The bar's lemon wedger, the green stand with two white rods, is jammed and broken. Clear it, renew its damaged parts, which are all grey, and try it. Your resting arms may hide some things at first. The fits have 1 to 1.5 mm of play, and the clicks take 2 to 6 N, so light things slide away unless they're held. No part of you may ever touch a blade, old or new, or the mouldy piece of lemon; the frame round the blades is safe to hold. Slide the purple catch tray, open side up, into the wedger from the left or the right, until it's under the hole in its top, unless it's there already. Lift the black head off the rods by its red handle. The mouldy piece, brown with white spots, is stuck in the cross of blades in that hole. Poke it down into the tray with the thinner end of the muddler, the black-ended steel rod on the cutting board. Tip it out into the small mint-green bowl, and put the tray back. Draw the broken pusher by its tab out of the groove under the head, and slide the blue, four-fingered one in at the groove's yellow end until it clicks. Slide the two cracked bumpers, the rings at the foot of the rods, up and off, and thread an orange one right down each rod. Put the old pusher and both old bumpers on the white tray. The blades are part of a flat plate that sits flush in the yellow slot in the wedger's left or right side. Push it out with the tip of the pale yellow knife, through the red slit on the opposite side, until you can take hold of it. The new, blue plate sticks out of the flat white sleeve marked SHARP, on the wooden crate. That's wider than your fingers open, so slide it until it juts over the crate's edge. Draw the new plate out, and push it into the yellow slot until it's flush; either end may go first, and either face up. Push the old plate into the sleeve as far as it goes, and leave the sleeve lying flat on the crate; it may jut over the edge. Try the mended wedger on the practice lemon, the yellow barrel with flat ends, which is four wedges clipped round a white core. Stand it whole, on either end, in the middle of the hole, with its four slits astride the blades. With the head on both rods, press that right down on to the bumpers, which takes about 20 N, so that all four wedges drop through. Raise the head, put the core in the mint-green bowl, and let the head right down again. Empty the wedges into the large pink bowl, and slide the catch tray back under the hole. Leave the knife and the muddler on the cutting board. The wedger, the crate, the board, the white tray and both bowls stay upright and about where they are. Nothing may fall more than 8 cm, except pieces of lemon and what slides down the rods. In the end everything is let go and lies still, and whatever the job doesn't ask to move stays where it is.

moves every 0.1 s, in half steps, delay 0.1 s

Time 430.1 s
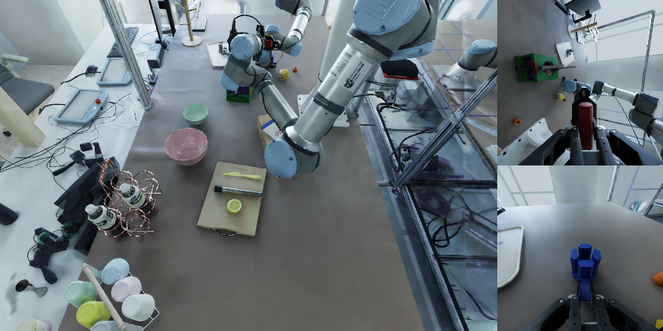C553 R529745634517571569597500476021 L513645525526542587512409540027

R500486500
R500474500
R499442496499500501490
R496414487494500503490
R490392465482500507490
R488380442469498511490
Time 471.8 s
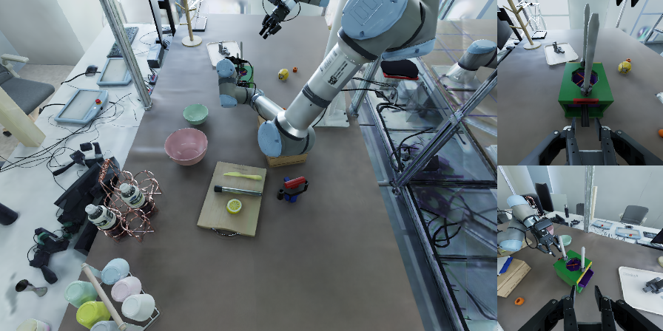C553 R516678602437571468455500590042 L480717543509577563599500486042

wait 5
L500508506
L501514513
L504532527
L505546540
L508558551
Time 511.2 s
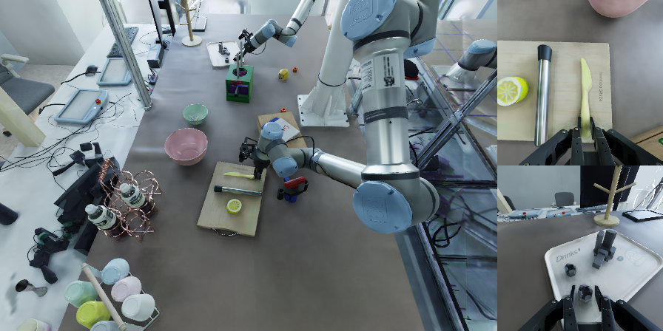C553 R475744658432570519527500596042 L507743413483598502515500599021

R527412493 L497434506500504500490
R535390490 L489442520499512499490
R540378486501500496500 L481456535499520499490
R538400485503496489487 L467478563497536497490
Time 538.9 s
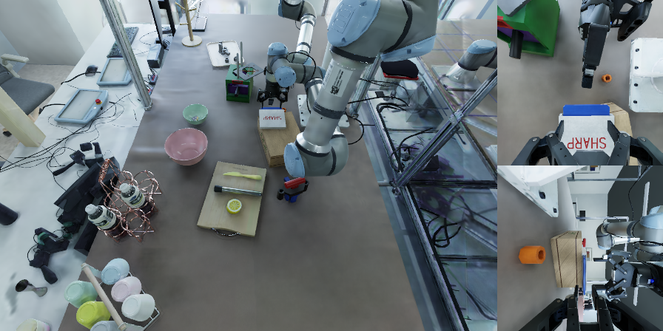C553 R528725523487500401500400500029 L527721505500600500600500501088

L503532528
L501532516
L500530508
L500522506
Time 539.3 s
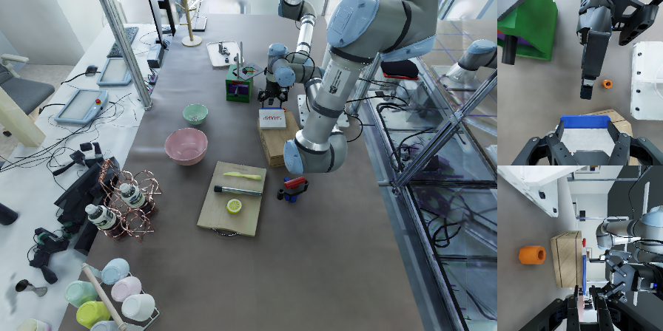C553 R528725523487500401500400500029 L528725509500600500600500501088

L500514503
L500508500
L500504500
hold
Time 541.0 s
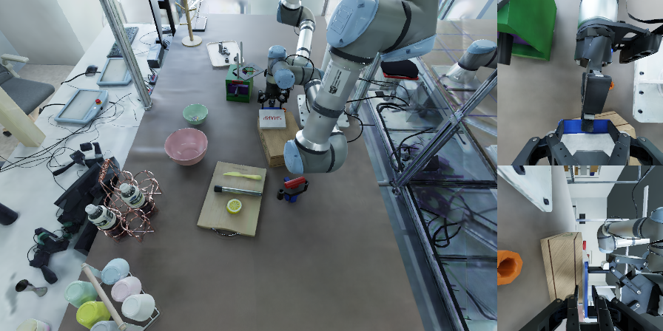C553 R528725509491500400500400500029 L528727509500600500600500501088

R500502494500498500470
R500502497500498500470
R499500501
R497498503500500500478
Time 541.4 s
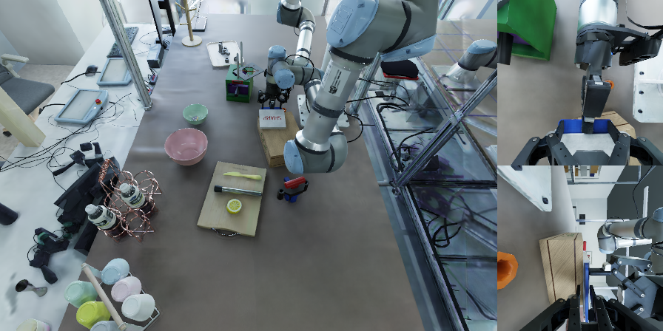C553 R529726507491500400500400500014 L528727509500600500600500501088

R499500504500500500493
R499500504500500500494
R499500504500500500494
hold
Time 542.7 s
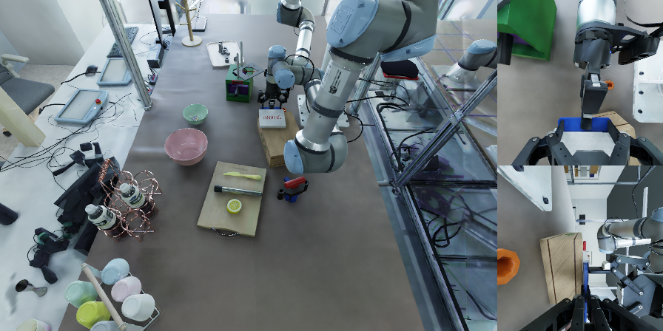C553 R528726508492500400500400500006 L528727509500600500600500501088

R500500531
R500500537
R498498555
R499498571
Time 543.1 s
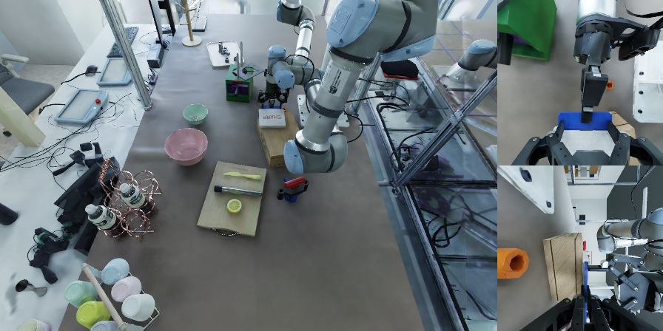C553 R528726512492500400500400500006 L528727509500600500600500501088

R498498586
R498498595
R498498600
R498498603
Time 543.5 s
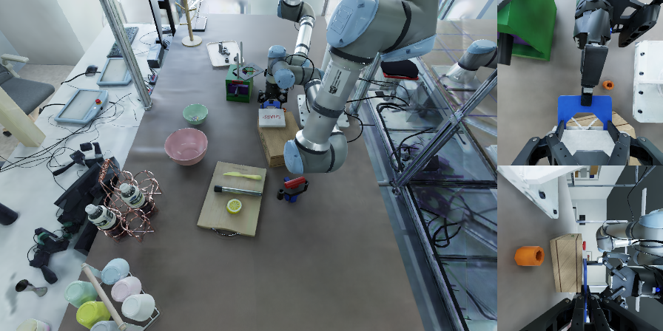C553 R528726521492500400500400500006 L528727509500600500600500501088

R498498606
R499498607
R503492609500502500494
R509486609
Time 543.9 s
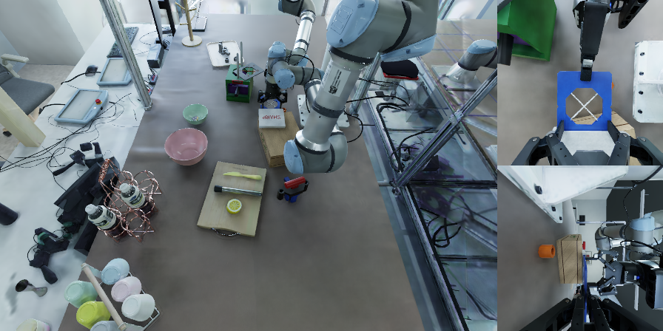C553 R528726534492500400500400500006 L528727509500600500600500501088

R523472618500506500494
R533460625500510500494
R543450632500512500494
R553444636500514500494
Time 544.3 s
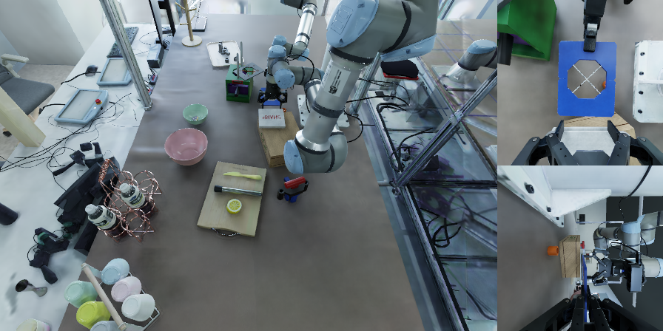C553 R530723548489500401500400500006 L528727509500600500600500501088

R555442639500514500494
R555440639500514500494
R555440642500514500494
R554442643500514500494
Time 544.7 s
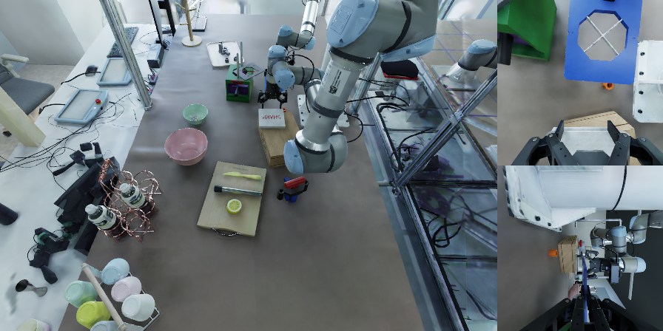C553 R536716565484500401500400500006 L528727509500600500600500501088

R547450650500514500494
R540458657500512500494
R525474671500508500494
R514488683
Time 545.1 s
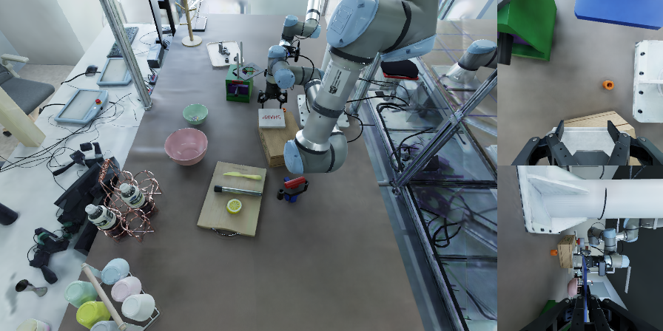C553 R542710583478500402500400500006 L528727509500600500600500501088

R504500692
R500510699
R484514692
R473516684
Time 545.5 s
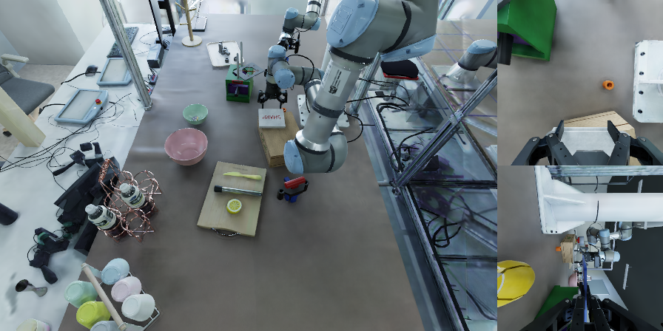C553 R543710605477500403500400500006 L528727509500600500600500501088

R438518654
R410520628
R378520595
R354520568
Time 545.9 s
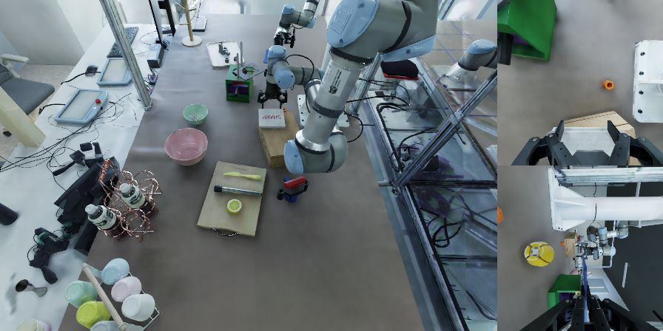C553 R537712624477500403500400500006 L528727509500600500600500501088

R338520549
R329520540
R329520534
R330520530
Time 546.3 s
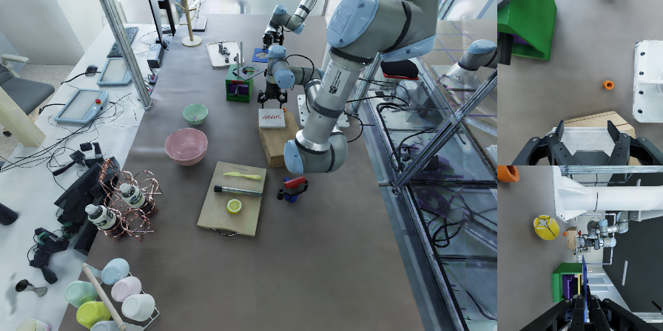C553 R519715631477500403500400500006 L528727509500600500600500501088

R351516520
R371514509
R404508482
R431504461
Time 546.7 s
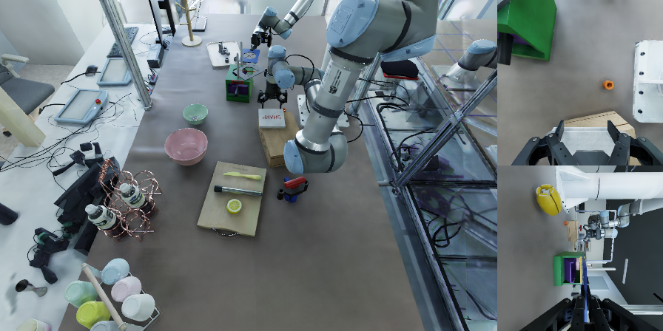C553 R501717634477500403500400500006 L528727509500600500600500501088

R455502452
R472502449
R485502462
R492500474
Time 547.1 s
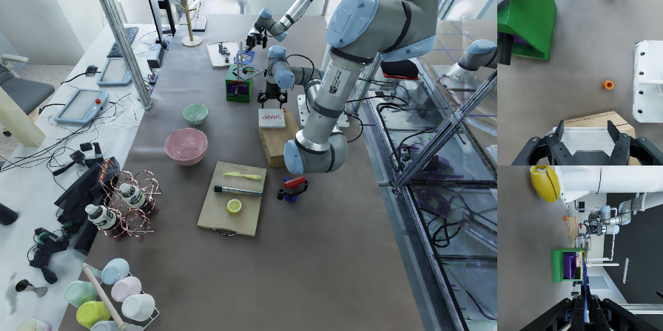C553 R494717629477500403500400500006 L528727509500600500600500501088

R496500484
R499500490
R499500493
R499500496
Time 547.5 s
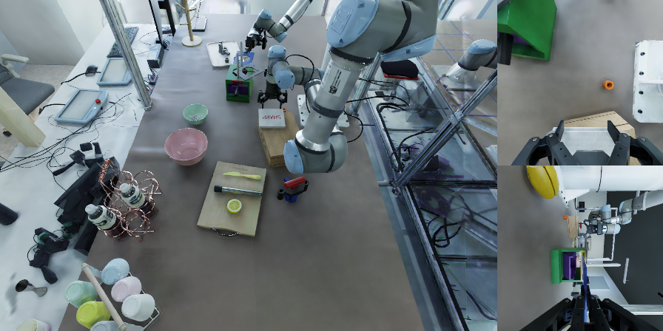C553 R493717627477500403500400500006 L528727509500600500600500501088

hold
hold
hold
hold
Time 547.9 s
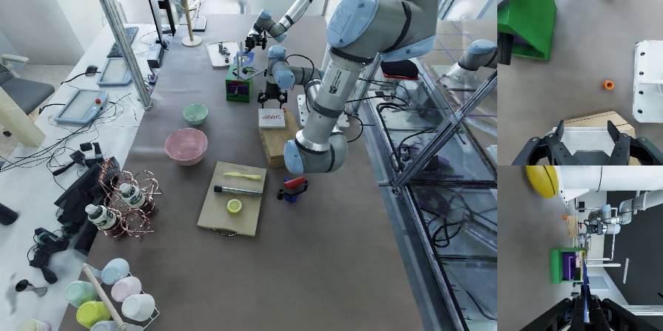C553 R493717626477500403500400500006 L528727509500600500600500501088

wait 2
R503500497
R506500494499502501494
R509500489
R511498483496504501494
R510498482
R506500480
R503500480
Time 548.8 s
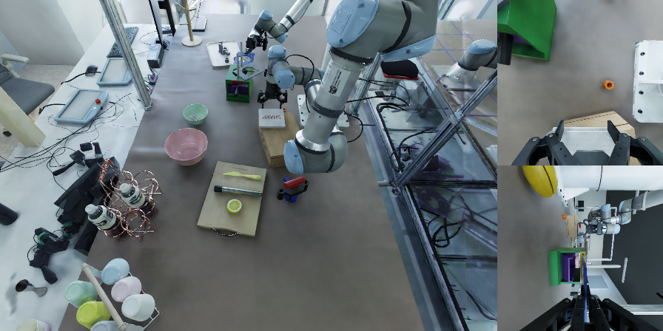C553 R494717624475499403500400501006 L528727509500600500600500501088

R499500482
R499500482
R499498482
R499498484
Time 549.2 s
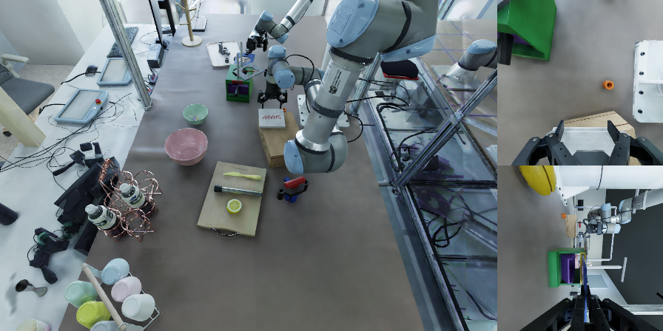C553 R494717622475498403500400502006 L528727509500600500600500501088

R499498487
R499498493
R500500494
hold
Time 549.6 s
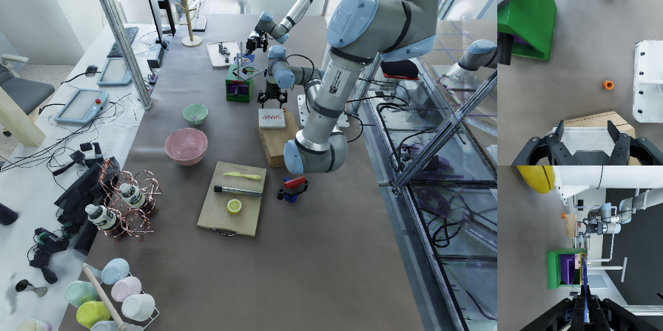C553 R494717621475498403500400502006 L528727509500600500600500501088

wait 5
R497498491 L499488501
R496498482 L500476503
R493500465 L500464494503500500500
R492500449 L500452486
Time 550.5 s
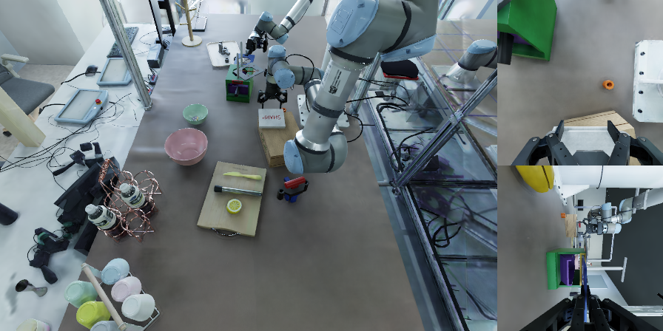C553 R494717620475498403500400502006 L528726509500600500600500501088

R489500438 L500458452510500499500
R488500431 L501466421514500500500
R488500431 L501474387520500500500
R489500432 L501478361523500500500
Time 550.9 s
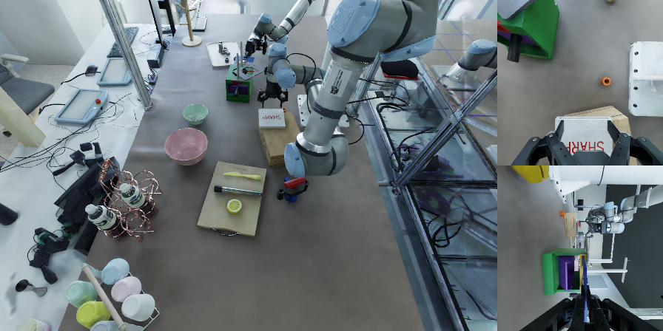C553 R493717613475498403500400502006 L528722504500600503600500501088

R491500439 L501480347525500500500
R492500446 L501482339528500500500
R493500450 L503486352525500500500
R493500453 L504490364523500500500
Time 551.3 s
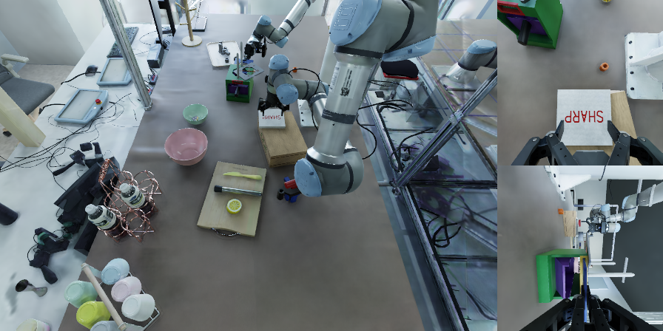C553 R492717605475498403500400502006 L528720487500599513600500501088

R493500453 L504506395517500500500
R492500455 L502520422514500500500
R492500455 L502536451508500500500
R493500456 L502548470
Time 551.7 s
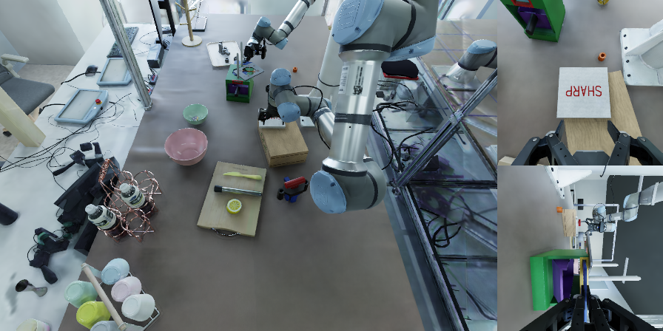C553 R491717600475498403500400502006 L528720473500598521600500501088

R495500460 L500550483
R496500467 L501548493
R497500477 L503536497
R499502484 L504524499
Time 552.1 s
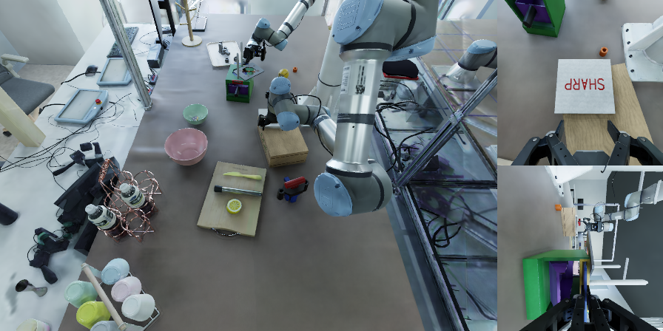C553 R490717595475498403500400502006 L528726470500598522600500502088

R500502492 L503514500
R500502497 L503506500
L503504500
hold
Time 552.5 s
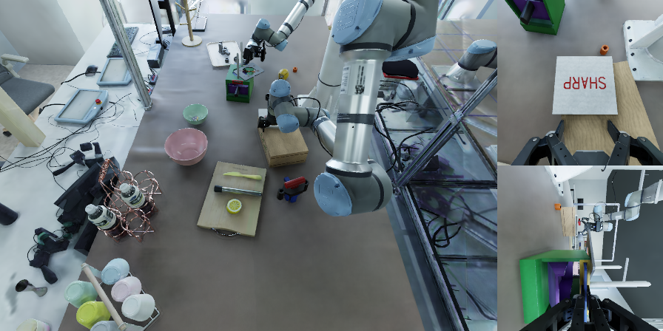C553 R490717593475498403501400502006 L528728470500597522600500502088

R500502500500498500514
R500502500500498500510
R501500501500498500510
R501500501501498499510
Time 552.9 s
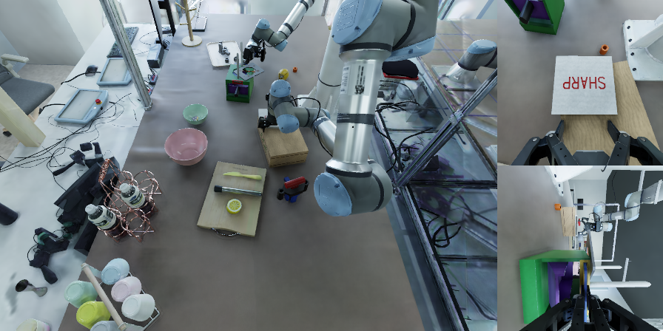C553 R490717593475498403501400502007 L528728470500597522600500501088

R500500508501496499508
R498500516501494499500
R497500531503490500500
R498500541503484500500
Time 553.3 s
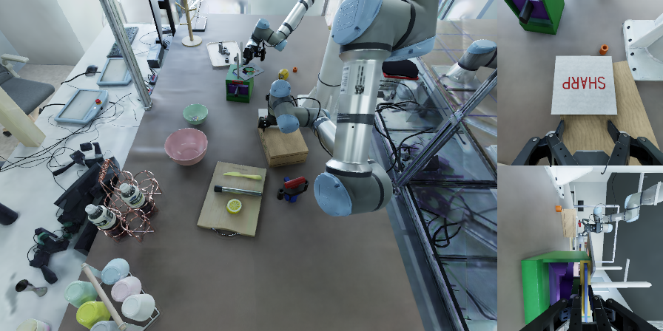C553 R490717594477498403500400502016 L528728470500597522600500501088

R498500541503484500500
R500500540503486500500
R498500530503490500484
R498500518501494501484
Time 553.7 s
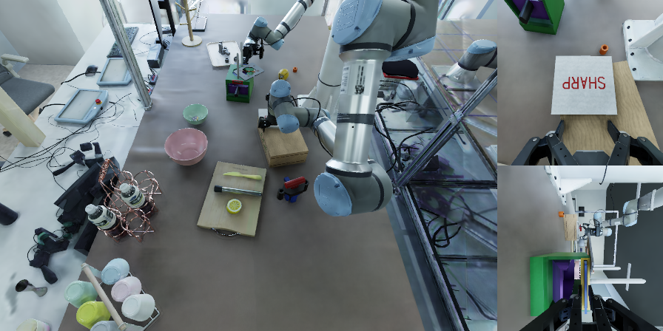C553 R490718598483500401500400500016 L528728470500597522600500501088

R497502511500498500484
R497502506
R497502500500500500490
R497500494
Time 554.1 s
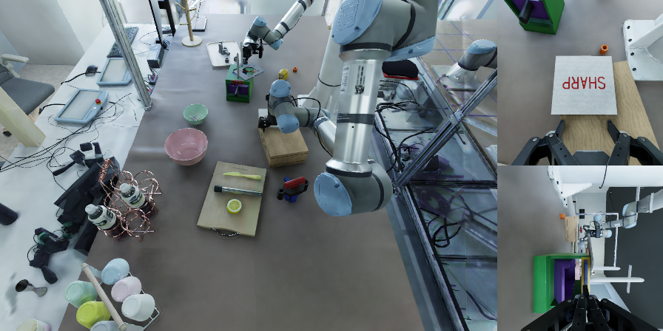C553 R490718600485500401500400500000 L528728470500597522600500501088

R496500487
R496500482
R495500477
R496500473
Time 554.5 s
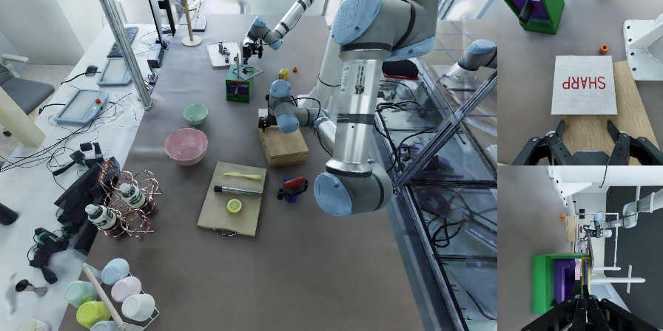C553 R490718599485500401500400500000 L528728470500598522600500501088

R495500472
R495498472
R496498470
R495498472
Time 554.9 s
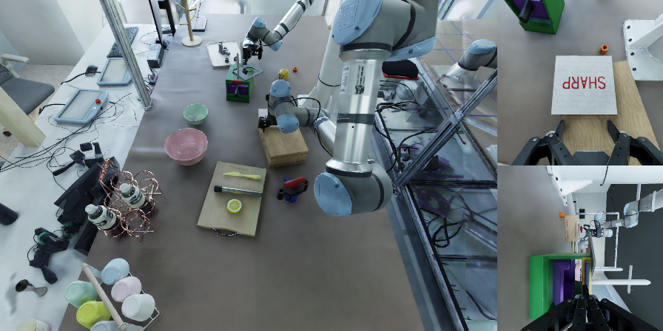C553 R489718596485500401500400500000 L528728470500598522600500501088

R496498476
R497498480
R499498487
R500498492
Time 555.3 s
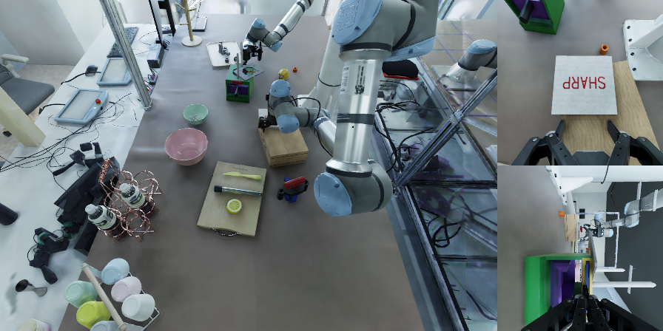C553 R489718593485500401500400500000 L528728470500598522600500501088

R500498494
hold
hold
hold
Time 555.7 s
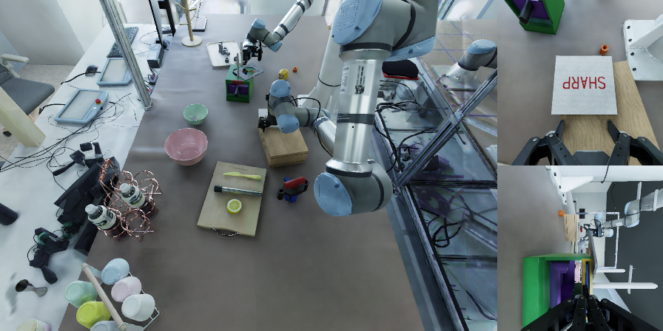C553 R489718592485500401500400500000 L528728470500598522600500501088

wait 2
R501500513
R503500523
R512498550500502500530
R519498574500506500530
R542494585500516500530
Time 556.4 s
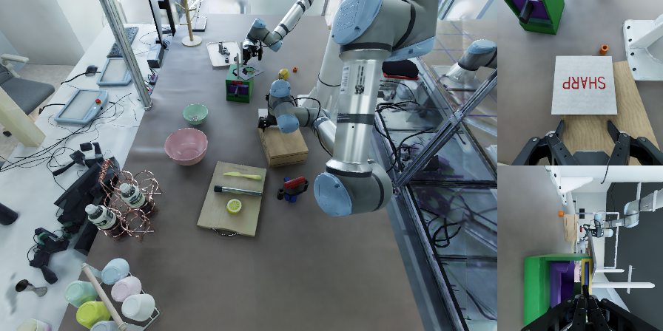C553 R490718594485500401500400500000 L528728470500597522600500501088

R563490590500526500530
R590484591500540500522
R608482593501550499507
R611480573501558499500
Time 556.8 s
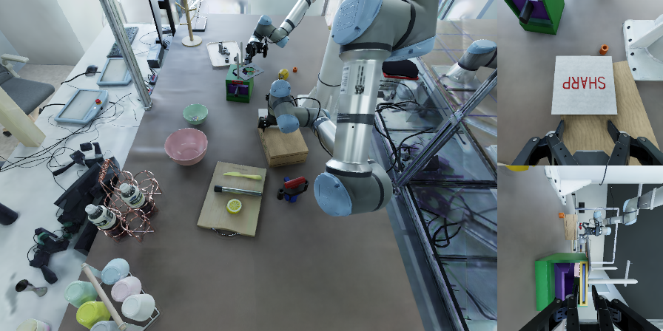C553 R496717604475499403500400501030 L528728470500597522600500501088

R607482552501562499500
R592484508503564500500
R577488470503564500500
R559494431503562500500
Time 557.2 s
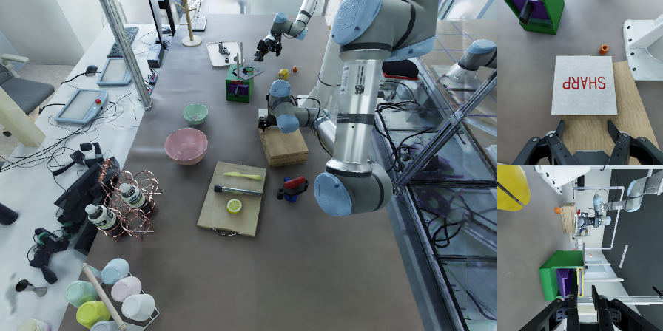C553 R509714610452499412500400501030 L528728470500597522600500501088

R546498401503560500500
R533500397501552499500
R526502396501546499500
R519502417501536499500
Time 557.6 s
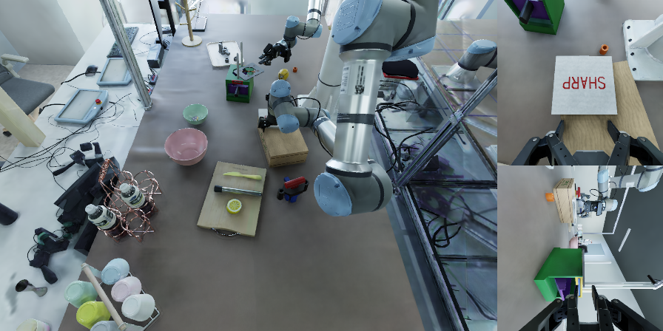C553 R515714599432499427500400500030 L528728470500597522600500501088

R513502436501526499500
R509500460501516499500
R504500476500510500500
R503500489
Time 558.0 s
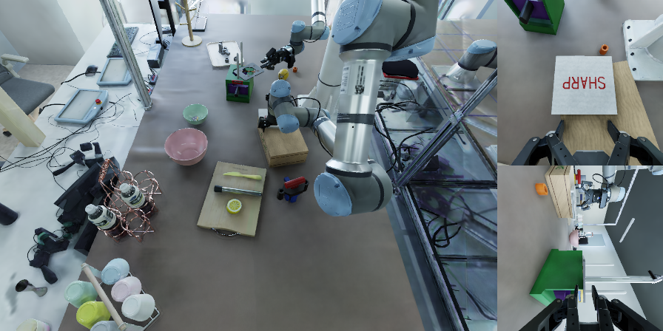C553 R517714591424500436500400500030 L528728470500597522600500501088

R500500494
R500502497
hold
hold
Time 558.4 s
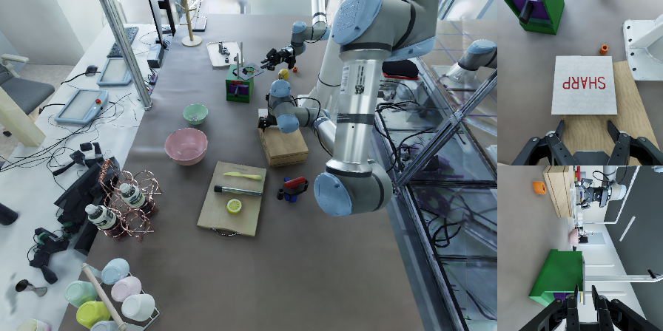C553 R517713590422500437500400500030 L528728470500597522600500501088

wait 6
R496498496
R490498493
R480498486
R472498477
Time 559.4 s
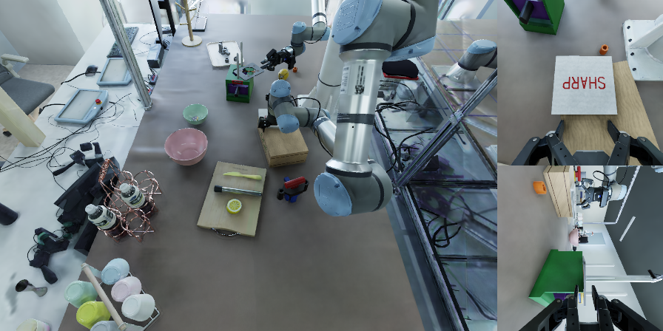C553 R517714589422500437500400500030 L528728470500597522600500501088

R468500473
R464500469
R466500471
R469500474
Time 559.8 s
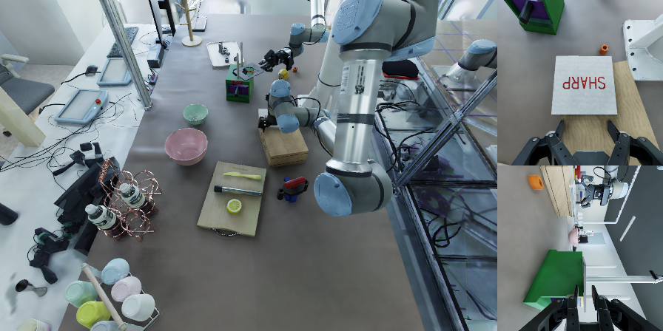C553 R513714586422500437500400500030 L528728470500597522600500501088

R478500483
R486500489
R492500494500500500470
R494500497500500500470
